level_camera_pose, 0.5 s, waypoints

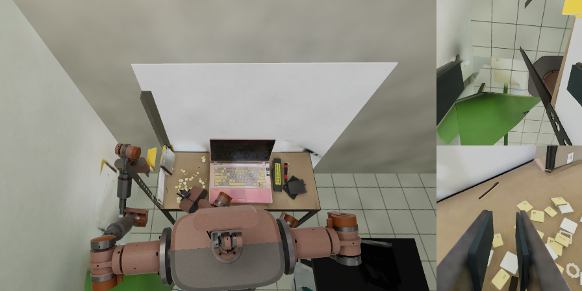R -224 1309 430, -70 54 47, 56 0 83, 16. L -434 1221 502, 1 100 0, 100 -1 7, 78. Camera 1351, -1 87 49, 100 1 0
R444827358430554547556500583016 L392805376501600500600499507078

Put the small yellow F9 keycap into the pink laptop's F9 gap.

R443830358436551557567500575016
